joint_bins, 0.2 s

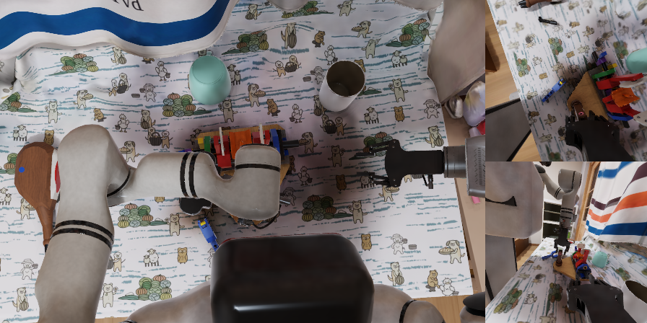R joints 11 88 -83 -47 -70 -103 -306, 256 -213 148, 11 92 -37, 98 -5 17, 31. L joints -73 -113 130 97 117 103 12, 198 8 106, 0 1 -100, 94 -34 -1, 44. Camera 109 28 964, 20 -1 -98, -7 -100 0

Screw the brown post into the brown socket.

128 128 128 128 128 128 128 121 132 126 126 130 132 131 88 0
